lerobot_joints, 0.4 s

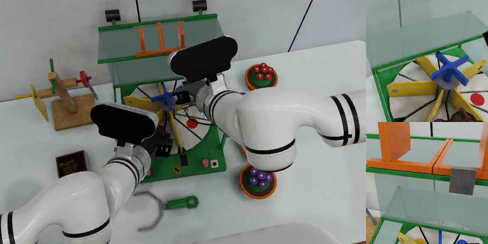R joints 64 95 -149 -97 21 72 87, 460 -45 178, 68 14 -72, 20 -98 0, 0. L joints -42 -97 151 102 -9 -59 -70, 392 34 112, 59 -31 -75, -46 -89 1, 36. Camera 103 35 782, 42 -8 -90, -19 -98 0
{"right_j1.pos": 63.6, "right_j2.pos": 95.4, "right_j3.pos": -149.0, "right_j4.pos": -97.3, "right_j5.pos": 20.8, "right_j6.pos": 71.6, "right_j7.pos": 87.3, "right_grip.pos": 0, "left_j1.pos": -41.9, "left_j2.pos": -97.3, "left_j3.pos": 150.9, "left_j4.pos": 102.4, "left_j5.pos": -8.9, "left_j6.pos": -59.2, "left_j7.pos": -69.6, "left_grip.pos": 58}

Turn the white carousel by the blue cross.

{"right_j1.pos": 69.7, "right_j2.pos": 105.1, "right_j3.pos": -145.8, "right_j4.pos": -84.7, "right_j5.pos": 26.2, "right_j6.pos": 71.7, "right_j7.pos": 83.1, "right_grip.pos": 0, "left_j1.pos": -42.1, "left_j2.pos": -79.3, "left_j3.pos": 149.6, "left_j4.pos": 117.1, "left_j5.pos": -19.4, "left_j6.pos": -54.8, "left_j7.pos": -63.5, "left_grip.pos": 46}
